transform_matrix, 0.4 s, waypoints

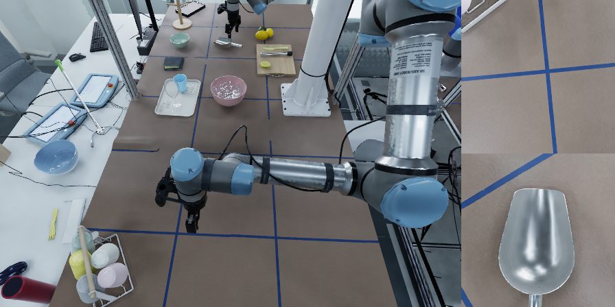R 422 -524 94, 0 -1 -100, -52 -86 1, 87. L 494 806 232, 3 1 -100, -8 -100 -1, 88. Camera 366 1113 1017, 3 -58 -82, -100 -4 -1
right matrix: 0.855 -0.518 -0.001 0.422 -0.518 -0.855 -0.013 -0.524 0.006 0.012 -1.000 0.094; gripper: 0.087
left matrix: 0.996 -0.081 0.029 0.494 -0.081 -0.997 0.009 0.806 0.028 -0.012 -1.000 0.232; gripper: 0.088

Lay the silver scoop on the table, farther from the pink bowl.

right matrix: 0.836 -0.549 -0.001 0.412 -0.549 -0.836 -0.004 -0.499 0.001 0.004 -1.000 0.087
